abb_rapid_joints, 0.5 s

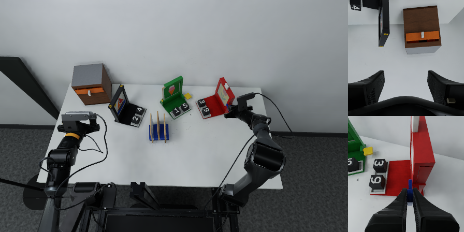R joints -20 99 -53 78 30 -106, 429 -336 126, 71 27 -65, 36 -93 0, 8. L joints 3 38 -40 1 32 -1, 255 310 304, 88 10 -46, -8 100 5, 69. Camera -98 -50 1001, 47 1 -88, 3 -100 1
T_ROB_R: MoveAbsJ [-19.8,98.8,-53.5,78.2,29.7,-106.2], vmax, fine, tool0;
T_ROB_R: g_MoveTo 7.8;
T_ROB_L: MoveAbsJ [3.4,37.5,-39.9,1.3,32.2,-1.3], vmax, fine, tool0;
T_ROB_L: g_MoveTo 69.3;

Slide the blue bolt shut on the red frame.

T_ROB_R: MoveAbsJ [-19.3,99.3,-54.3,77.7,29.4,-105.3], vmax, fine, tool0;
T_ROB_R: g_MoveTo 0.0;
T_ROB_L: MoveAbsJ [3.3,37.5,-39.9,1.5,32.2,-1.5], vmax, fine, tool0;
T_ROB_L: g_MoveTo 70.2;
